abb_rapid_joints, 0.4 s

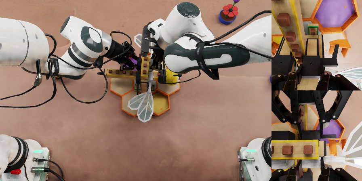R joints 31 11 19 -125 9 147 -43, 370 -46 173, 1 26 -97, 100 -8 -1, 39. L joints -46 13 -1 -128 -81 149 -63, 376 21 168, -4 -70 -71, 100 -6 0, 39. Camera -89 19 1042, 36 1 -93, 0 -100 -2
T_ROB_R: MoveAbsJ [30.8,10.7,18.8,-124.7,9.4,146.8,-42.9], vmax, fine, tool0;
T_ROB_R: g_MoveTo 38.9;
T_ROB_L: MoveAbsJ [-46.5,12.6,-1.0,-128.0,-81.3,149.5,-62.6], vmax, fine, tool0;
T_ROB_L: g_MoveTo 38.5;

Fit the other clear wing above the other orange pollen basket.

T_ROB_R: MoveAbsJ [30.8,10.9,18.8,-124.9,9.3,147.1,-42.9], vmax, fine, tool0;
T_ROB_R: g_MoveTo 51.6;
T_ROB_L: MoveAbsJ [-46.6,12.8,-0.8,-128.0,-81.6,149.5,-62.3], vmax, fine, tool0;
T_ROB_L: g_MoveTo 51.6;
